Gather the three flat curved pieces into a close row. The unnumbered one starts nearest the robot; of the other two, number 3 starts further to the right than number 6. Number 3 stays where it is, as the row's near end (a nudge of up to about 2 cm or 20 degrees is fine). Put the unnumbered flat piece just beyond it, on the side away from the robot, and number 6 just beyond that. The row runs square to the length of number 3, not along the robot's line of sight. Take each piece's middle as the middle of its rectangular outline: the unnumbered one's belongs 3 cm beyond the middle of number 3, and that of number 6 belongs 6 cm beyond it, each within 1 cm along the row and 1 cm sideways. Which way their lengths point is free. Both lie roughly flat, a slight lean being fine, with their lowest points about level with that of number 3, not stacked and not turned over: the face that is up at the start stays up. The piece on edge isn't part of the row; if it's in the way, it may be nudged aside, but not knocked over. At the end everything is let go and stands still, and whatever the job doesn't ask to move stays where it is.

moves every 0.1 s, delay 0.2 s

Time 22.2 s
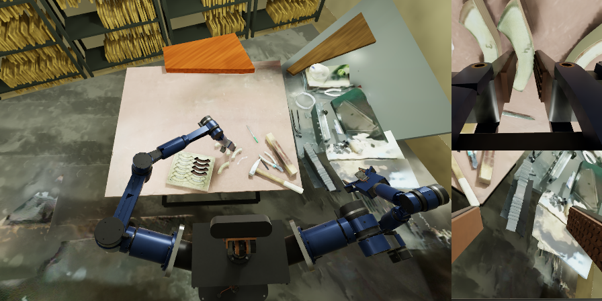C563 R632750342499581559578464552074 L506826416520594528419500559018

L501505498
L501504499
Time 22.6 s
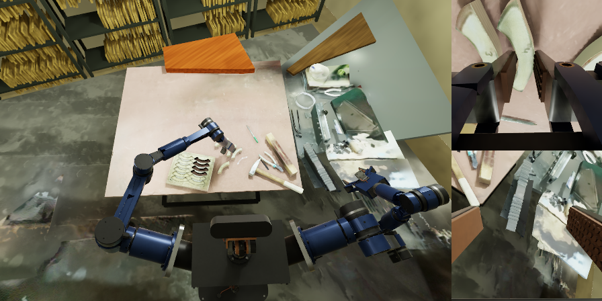C563 R632750342499581559578464552074 L506829415520594528419500559018

L500500500
hold
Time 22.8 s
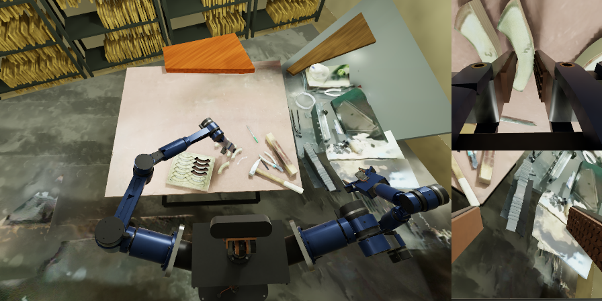C563 R632750342499581559578464552074 L506829415520594528419500559021

hold
hold
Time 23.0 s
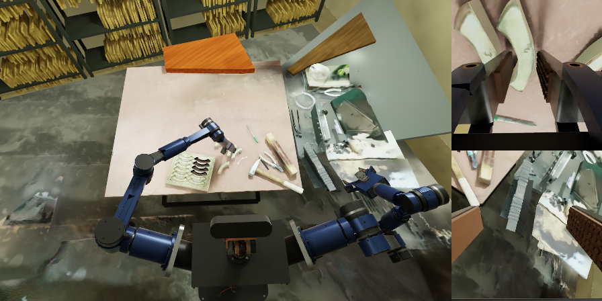C563 R632750342499581559578464552074 L506829416520594528419500559024

L500497500
L500494500
L500491500
L500489500
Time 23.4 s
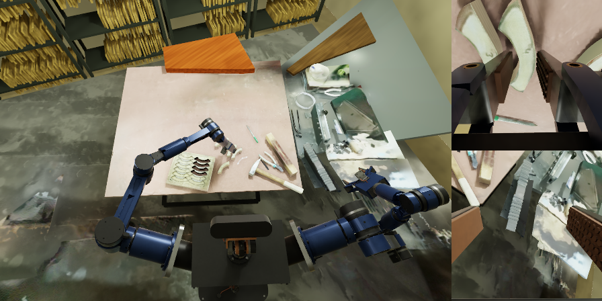C563 R632750342499581559578464552074 L506829415520594528419500559024

L500488501500500500523
L500489501500500500523
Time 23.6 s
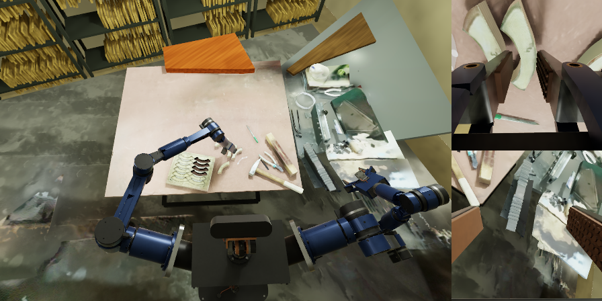C563 R632750342499581559578464552074 L507829414520594528420500560024

L500489500500500500516
L500488500
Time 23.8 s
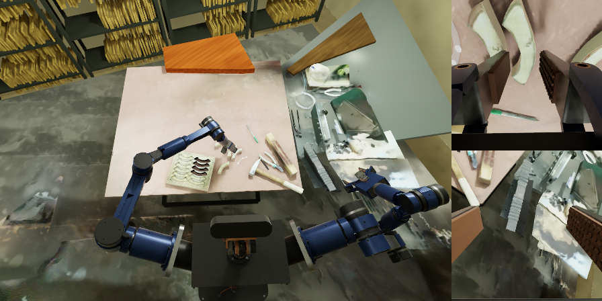C563 R632750342499581559578464552074 L507826414520594527420500560036

L500488501
L500489501
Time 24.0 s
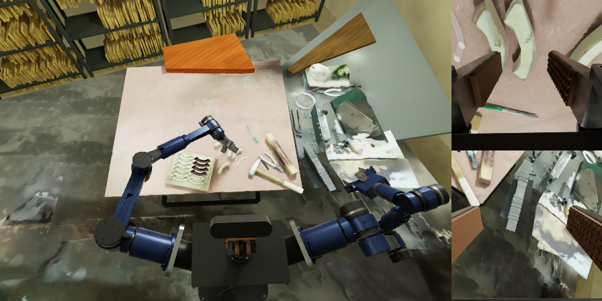C563 R632750342499581559578464552074 L507824414520594527420500560045

L500493501
L500497500
